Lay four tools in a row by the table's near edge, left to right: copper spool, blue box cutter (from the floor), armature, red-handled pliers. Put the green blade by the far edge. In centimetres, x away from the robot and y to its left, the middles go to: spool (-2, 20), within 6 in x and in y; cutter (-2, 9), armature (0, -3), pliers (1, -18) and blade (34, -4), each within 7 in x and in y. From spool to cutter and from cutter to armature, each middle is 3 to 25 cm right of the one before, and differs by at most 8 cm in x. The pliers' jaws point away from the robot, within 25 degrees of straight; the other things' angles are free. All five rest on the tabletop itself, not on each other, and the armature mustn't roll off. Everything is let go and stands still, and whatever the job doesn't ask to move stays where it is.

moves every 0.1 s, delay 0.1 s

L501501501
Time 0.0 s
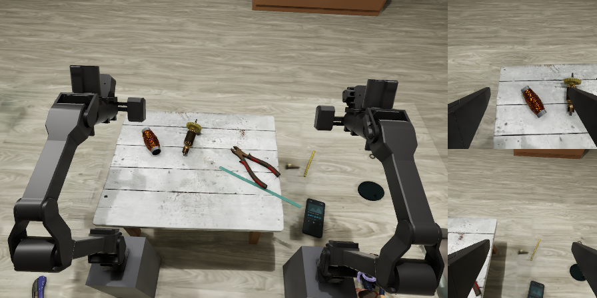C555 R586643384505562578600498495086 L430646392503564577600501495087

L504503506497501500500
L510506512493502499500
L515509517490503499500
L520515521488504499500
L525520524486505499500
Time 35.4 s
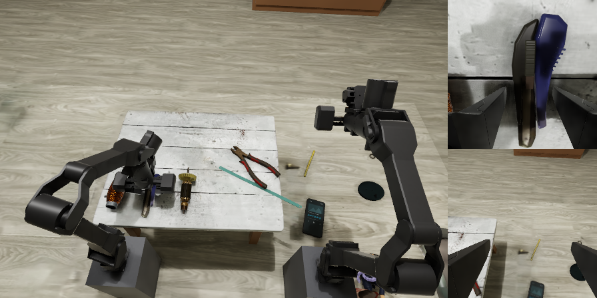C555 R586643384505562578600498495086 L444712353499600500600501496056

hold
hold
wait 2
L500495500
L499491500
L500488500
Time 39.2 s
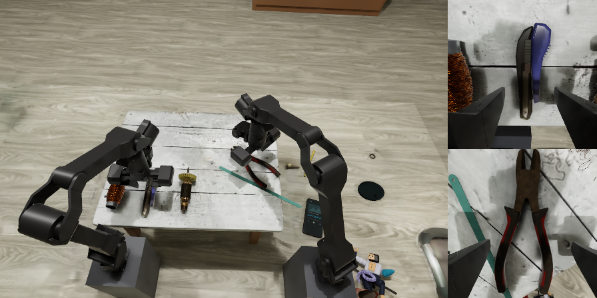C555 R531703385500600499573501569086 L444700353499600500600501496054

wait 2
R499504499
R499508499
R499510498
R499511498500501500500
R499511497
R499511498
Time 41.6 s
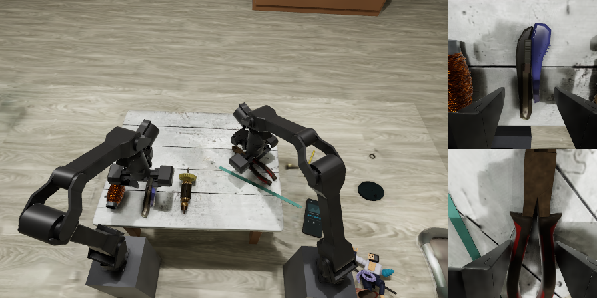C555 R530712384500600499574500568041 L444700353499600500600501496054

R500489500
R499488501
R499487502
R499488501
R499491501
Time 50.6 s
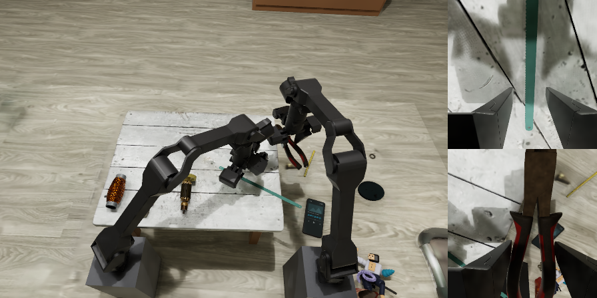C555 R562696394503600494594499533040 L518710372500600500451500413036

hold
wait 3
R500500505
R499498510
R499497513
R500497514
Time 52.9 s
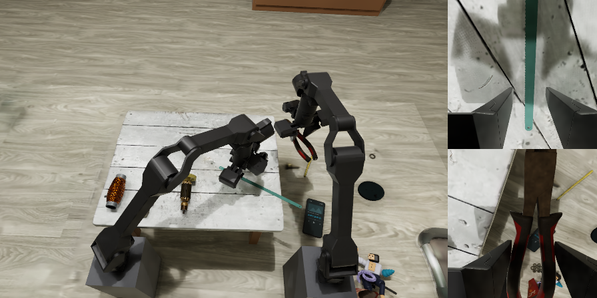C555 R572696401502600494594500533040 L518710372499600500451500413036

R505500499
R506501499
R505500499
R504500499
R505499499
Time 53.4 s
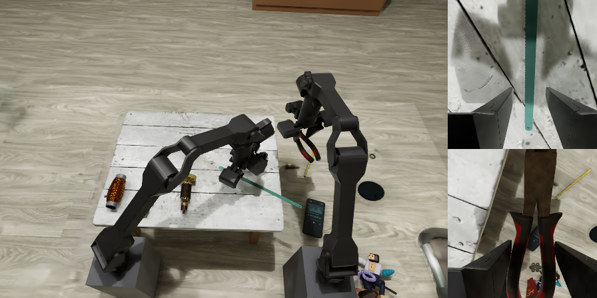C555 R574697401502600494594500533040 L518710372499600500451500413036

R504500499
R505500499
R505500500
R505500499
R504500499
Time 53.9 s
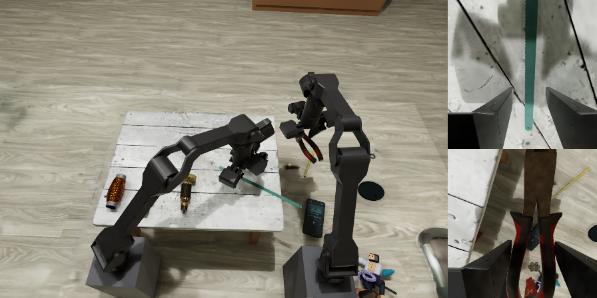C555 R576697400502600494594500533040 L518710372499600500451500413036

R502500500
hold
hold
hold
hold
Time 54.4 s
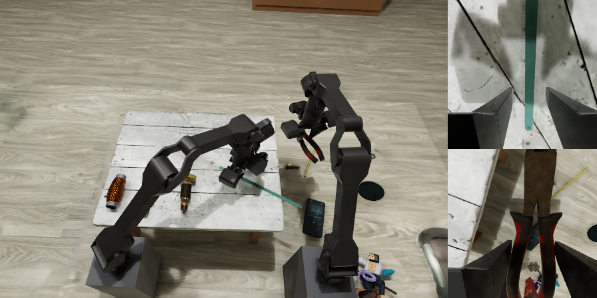C555 R577696400502600494594500533040 L518710372499600500451500413036

L501504499
L501507498500500499500
L501508498
L500509499
L500506500
L500505500
L500502501500500500464
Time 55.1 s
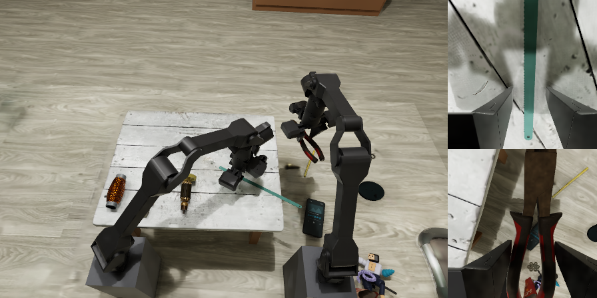C555 R577696400502600494594500533040 L518713371500600500451500413036

L499501500500500500464
L500500500500500500479
L500501500500499500491
L500501500500500500491
L499501501499500500491
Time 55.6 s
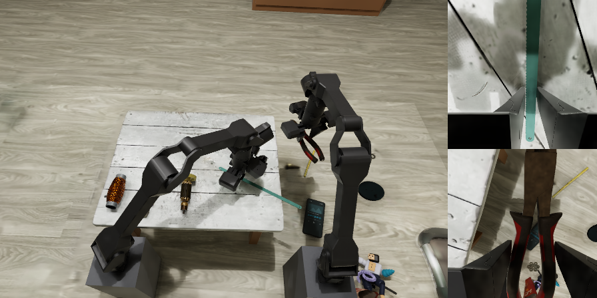C555 R577696400502600494594500533040 L518713371500600500451501413010

L499496500
L500491500
L500489500
L500488500
L500487500
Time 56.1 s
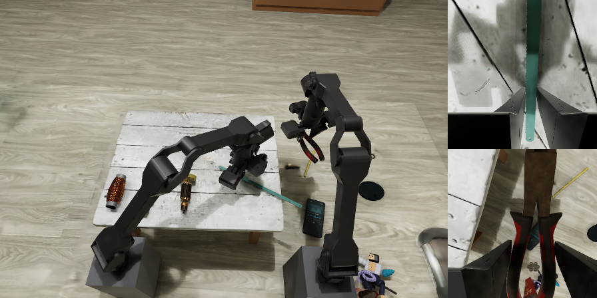C555 R577696400502600494594500533040 L518710371500600500451500413010

L500487501
L500487500
L500487500
L501492500
L501496500
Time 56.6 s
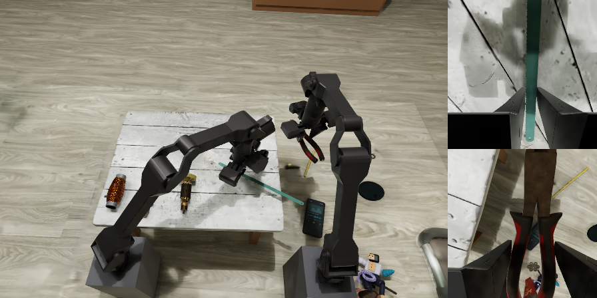C555 R577697400502600494594500533040 L518705371500600500451500413010

hold
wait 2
L496500509501498499491
L485500533503494498491
L468500563506489497491
L448500587510485496491
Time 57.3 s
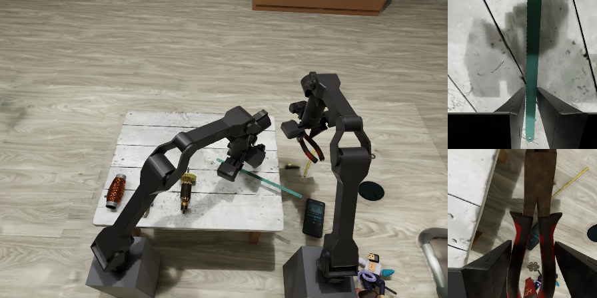C555 R577697400502600494594500533040 L513705383503600503458504409010

L429500598512482496491
L412498598513480497491
L402497589512480498491
L402496573511482499491
L417497552509486500491
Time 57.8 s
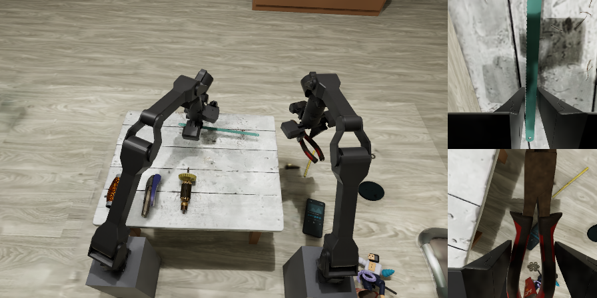C555 R577697400502600494594500533040 L470705429503597524490524403010

L447498529506492501491
L480498511503497501491
L497500502
hold
hold
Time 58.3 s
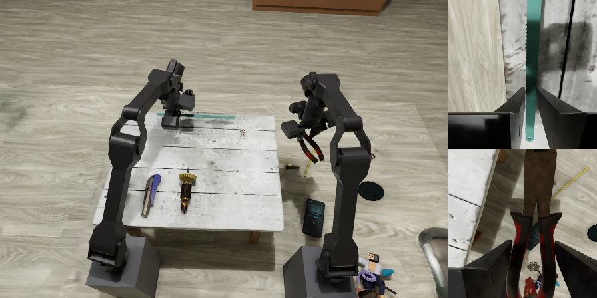C555 R577697400502600494594500533040 L458705436501596529496529404010

hold
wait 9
L500502500
L500504500
L499505500
L500505500
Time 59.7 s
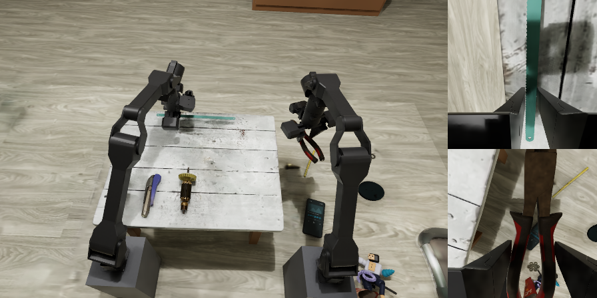C555 R577697400502600494594500533040 L458707436501596529496529404010

L500504500
L500504500
L500505500
L500506500
L500504500
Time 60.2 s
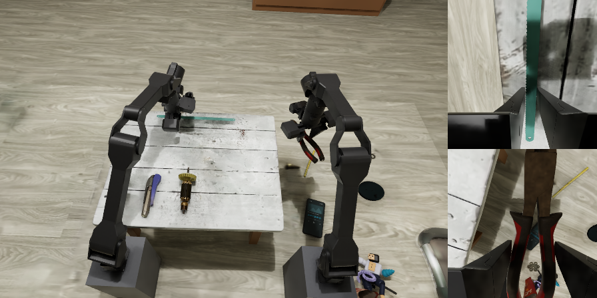C555 R577697400502600494594500533040 L458709436501596529496529405010

L500504500
L500504500
L500505500
L500505500
L500504501
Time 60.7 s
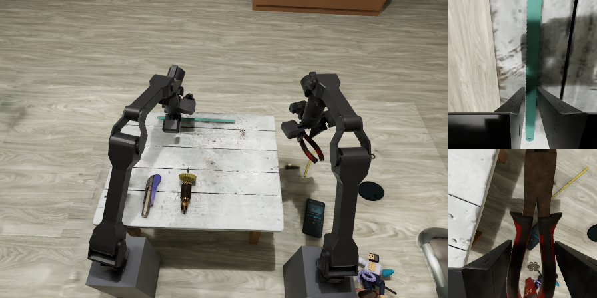C555 R577697400502600494594500533040 L458711436501596529496529405010

L500502500
hold
hold
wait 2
L500500500500500500517
L500501500500500500517
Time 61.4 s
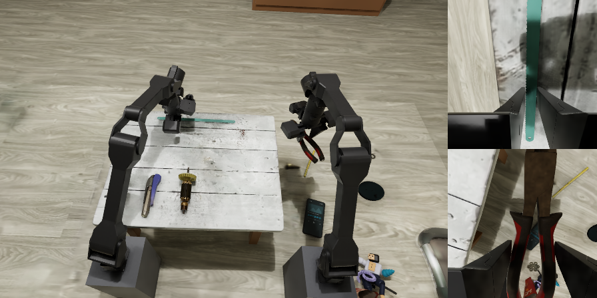C555 R577697400502600494594500533040 L458711436501596529496529404010

L500500500500500500516
hold
hold
hold
hold
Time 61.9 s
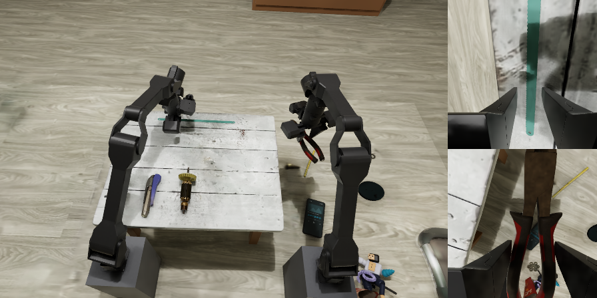C555 R577697400502600494594500533040 L458711437501596529496529405027

L500495498
L500490496
L500488495
L500486495
L500487495500500500518
L500487496500500500518
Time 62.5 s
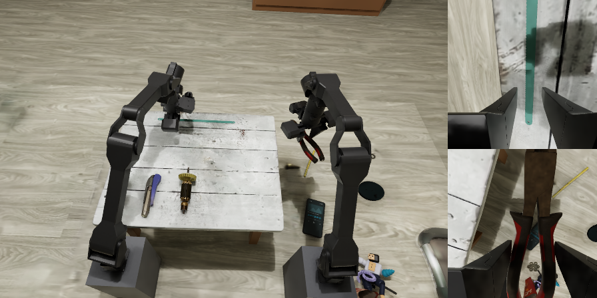C555 R577696400502600494594500533040 L458705435501596529496529404036

L499487496500500500526
L499487496500500500515
L500487495500500500526
L500487495500500500516
L500493497500500500508
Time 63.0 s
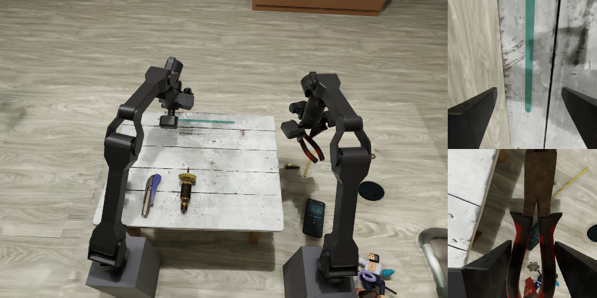C555 R577696400502600494594500533040 L457699433501596529496529404082

L500498500
hold
hold
hold
hold
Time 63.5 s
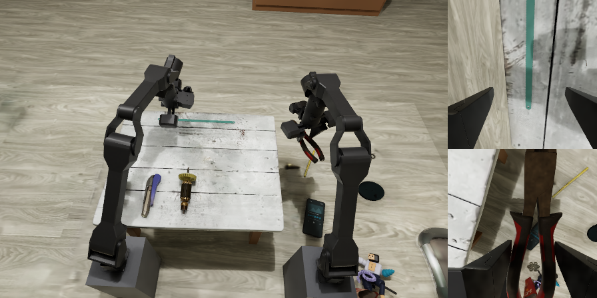C555 R577696400502600494594500533040 L458698433501596530496530405079

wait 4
R498500499
R488502498500502500490
R476503495501503500490
R464504492501505500490
R456506488501506500490
R448507483501507500490
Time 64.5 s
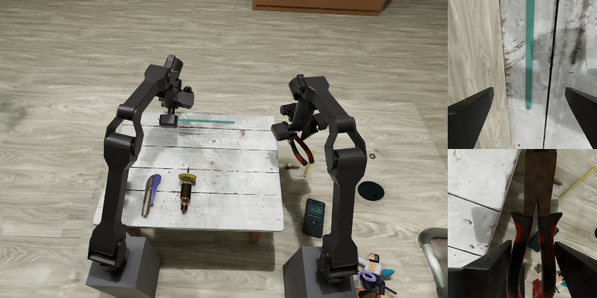C555 R564698397503600495596499528040 L458698433501596529496529405079

R444508477502508501490
R441509472502509501490
R441509467501510501490
R443509462501509501490
R447509457501509501490
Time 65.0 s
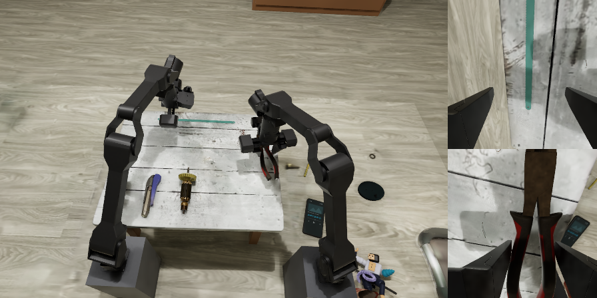C555 R536702383502600497599498513040 L458698433501596529496529405079

R452510456501509501490
R458509456501509501490
R465509458501508502490
R472508461500507502490
R480506468500506501490
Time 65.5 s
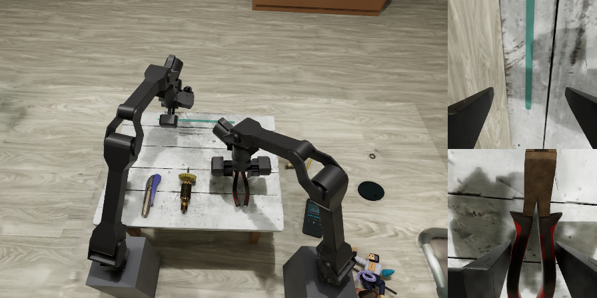C555 R516707362501600499600499499040 L458698433501596529496529405079

R485504476500504501490
R492503486
R497501494
hold
hold
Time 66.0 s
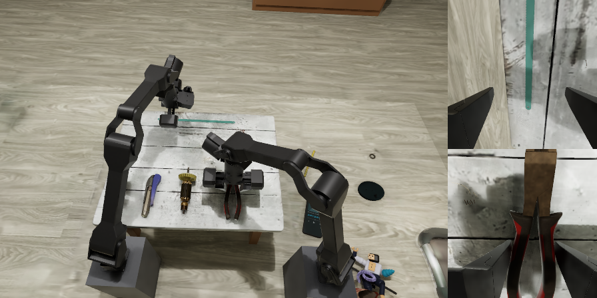C555 R512708356501600499600499495040 L458698433501596529496529405079

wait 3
R500502501
R499504501
R499505501
R499505501
R499503501
R499503501
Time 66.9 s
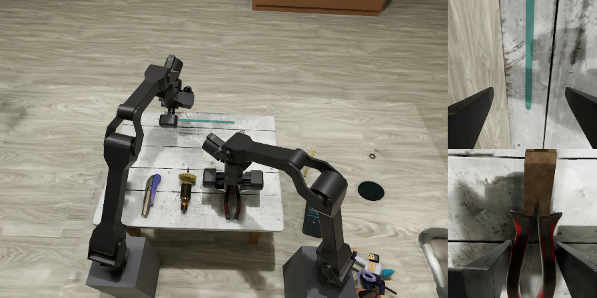C555 R512710356501600499600499495040 L458698433501596529496529405079

R499505501
R499505501
R499505500
R499504500
hold
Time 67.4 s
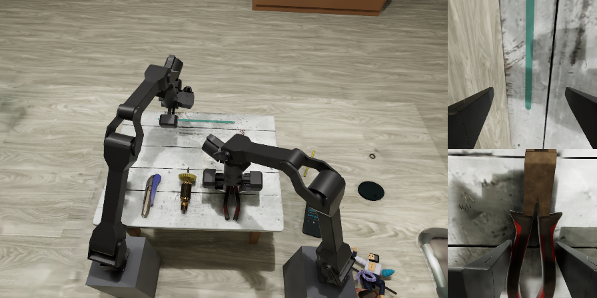C555 R511712356500600499600500495040 L458698433501596529496529405079

hold
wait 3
R500500500500501500523
R501501500500501500523
R501501499500500500522
hold
